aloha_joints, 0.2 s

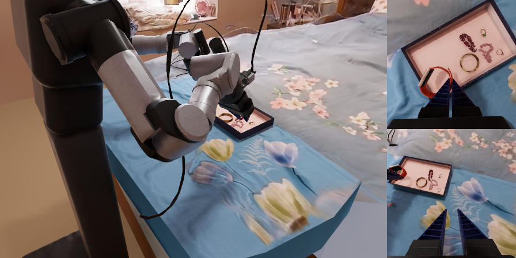R joints -18 -50 15 -122 -38 73 -65, 433 -240 151, 60 16 -78, 26 -96 0, 29. L joints -55 14 -29 -60 30 69 82, 526 40 55, 38 -20 -90, -47 -88 0, 7. Camera -190 -859 695, 47 68 -56, 83 -56 0
[-0.958, 0.244, -0.505, -1.050, 0.526, 1.208, 1.438, 0.07, -0.318, -0.876, 0.265, -2.130, -0.661, 1.279, -1.130, 0.28]

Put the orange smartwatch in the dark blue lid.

[-0.979, 0.215, -0.511, -0.892, 0.554, 1.102, 1.531, 0.00, -0.318, -0.876, 0.265, -2.130, -0.661, 1.279, -1.130, 0.28]
